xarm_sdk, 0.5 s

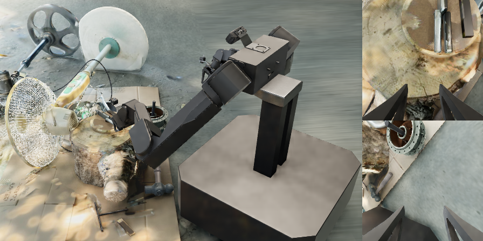R 568 -344 304, 27 48 -84, 1 -87 -49, 54. L 630 243 309, 52 -5 -85, -14 -99 -3, 44. Base. Camera -512 1278 1386, 50 -65 -56, -79 -61 0
right.set_servo_cartesian([568.0, -343.6, 303.8, -149.5, -13.6, -7.5])
right.set_gripper_position(463)
left.set_servo_cartesian([630.4, 243.3, 309.4, -178.1, -31.5, -8.9])
left.set_gripper_position(377)
base.move(0.0, 0.0, 0.0)

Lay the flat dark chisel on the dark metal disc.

right.set_servo_cartesian([568.2, -343.7, 303.8, -149.5, -13.6, -7.5])
right.set_gripper_position(471)
left.set_servo_cartesian([582.8, 289.8, 304.8, -177.9, -30.6, -9.3])
left.set_gripper_position(383)
